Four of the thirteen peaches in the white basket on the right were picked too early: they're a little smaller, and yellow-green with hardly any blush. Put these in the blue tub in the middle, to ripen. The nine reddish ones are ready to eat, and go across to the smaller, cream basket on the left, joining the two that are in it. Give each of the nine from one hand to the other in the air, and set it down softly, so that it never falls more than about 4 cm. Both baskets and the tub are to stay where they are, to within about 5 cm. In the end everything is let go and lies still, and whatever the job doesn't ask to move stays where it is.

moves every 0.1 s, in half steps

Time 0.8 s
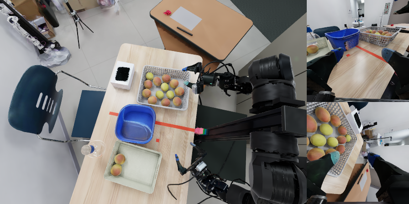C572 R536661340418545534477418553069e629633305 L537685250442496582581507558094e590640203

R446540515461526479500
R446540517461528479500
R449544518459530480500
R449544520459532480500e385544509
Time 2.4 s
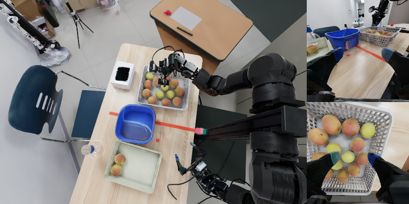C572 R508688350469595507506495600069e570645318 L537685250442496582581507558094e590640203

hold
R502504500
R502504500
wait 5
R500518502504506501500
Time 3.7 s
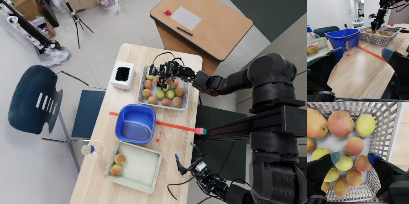C572 R508701353472594517519488598069e570645318 L537685250442496582581507558094e590640203

R483550506506512499500
R486530503502508500500
R490520502500504500500e488490513
R490506502500502502460e495494513
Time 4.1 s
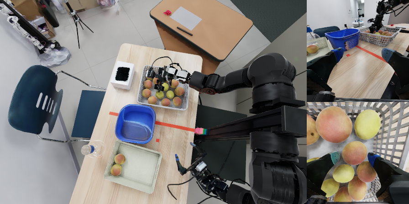C572 R507707353473594519524487596069e566643320 L537685250442496582581507558094e590640203

R495500503502500500460
R494498501500500502463
R494498499500500502468
R492474489495498503468 L493492505496504499484
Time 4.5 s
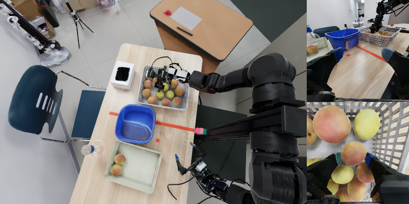C572 R507707353474595520524486596051e567643320 L537685251443496582582507557090e590640203

R490452480487494507468 L484486513493506497484
R486424452476490515490 L472470522487512496490
R489408423469486518490 L463462528483518495500
R494412401465482519490 L454448534479522498500
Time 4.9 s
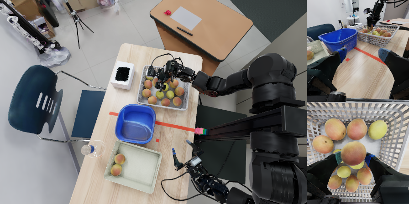C572 R505693341466594500516506599051e570645317 L532680256451508587587509548078e589638199

R495420395464484522490e528514476 L447444539477524496500
R500432388461484520490e531512482 L443438542477524496500
R505440385463482518490 L439436541477524498500
R505444383463482520490 L441438540478522500500e422488477
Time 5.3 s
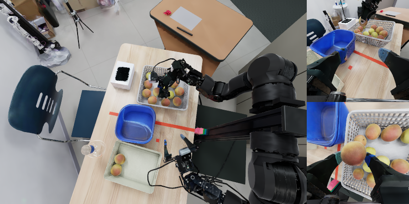C572 R506680318457585470501534594051e575648311 L522670264467525591594509532078e581636195

R504444377459482520490 L440438538480520502500e411486481
R506448378461484518490e531508484 L453450532480522500500
R506450378461484518490e535508491 L456456527484516503500
R511460390467482517490 L467466521491510504500
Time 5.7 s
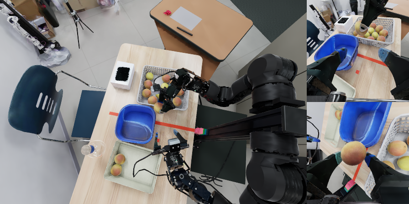C572 R508671294453567442485558580051e580649306 L513662270478538590598511519078e568634193

R507464403468486515490 L479474516496508501500e454480493
R503468426476490513490 L492486510e464474485
R502476451485494509490e515504515 L493494497
R499486476493498505490e511504526 L495496497
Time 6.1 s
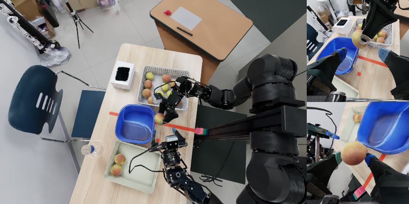C572 R508666280453554430476568569051e583649303 L512660272482539590598511515078e562632192

R501496496
R498496500
R498494500
R498494500
R498494500
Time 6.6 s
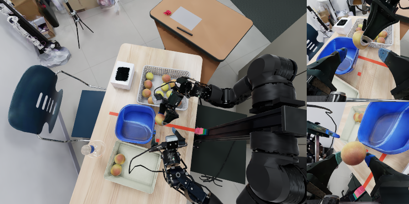C572 R509666280453554430475568569051e584649305 L512660272482539590598511515078e562632192

R498496500
hold
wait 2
L494506520
L490510541
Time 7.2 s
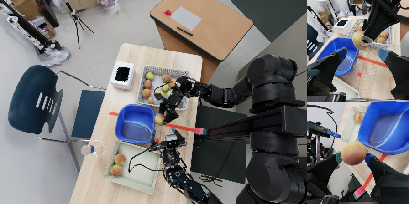C572 R508666280453554430475568569051e584649305 L511660273481539590598511516078e561633193

L487514558
L487516566e460516536
L488512551500500502491e462502524
L495506534498504502491
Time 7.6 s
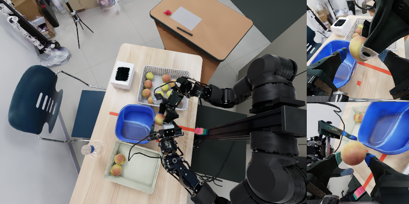C572 R508666280453554430475568569051e584649305 L510664283482540590598510515074e556636199

L491498518500500502460
L496500511502500502460
L501502504500500500461e489492496
L503502504500500500466e491490496
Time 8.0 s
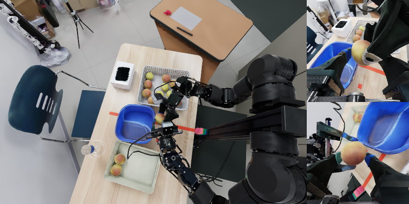C572 R508666281453554431475568570051e584650305 L508664285481538590598511516052e554636200

L502502502498502500466
L500502500498502500466
hold
hold
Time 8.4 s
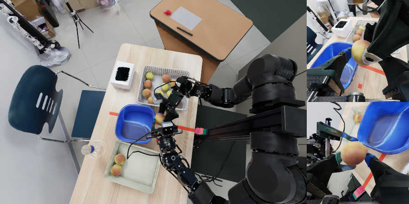C572 R508666281453554430475568569051e584650305 L508664285481539590598511516052e553635200

hold
hold
R502498500500498500526
R502498502500498500526
R512494518505504497521 L491504485495498503490
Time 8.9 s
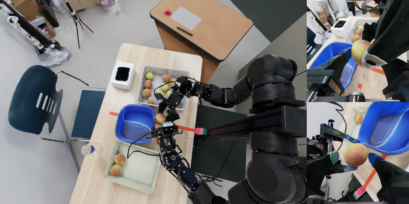C572 R509665280453553430475569568074e585650306 L509664285482540590598511515052e553634199

R521492535513510491500e524502546 L478506470489498506490
R534504567522520485500e540500565 L458512443476496513490e481462475
R547520591533524481500 L440516426467494519490e476454472
R549530600535528479492 L426520415462494522490
